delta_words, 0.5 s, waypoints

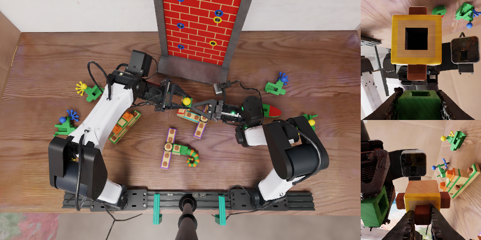R 41 704 301, -98 1 19, 6 97 25, 13. L 13 656 297, 89 45 -7, 21 -26 94, 28. Camera 873, -1 94 34, 100 1 0

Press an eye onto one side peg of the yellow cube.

R right 4 down 1 away 2 tipnear 1 cw 1 close 13 L left 2 down 6 away 7 tipaway 0 close 10
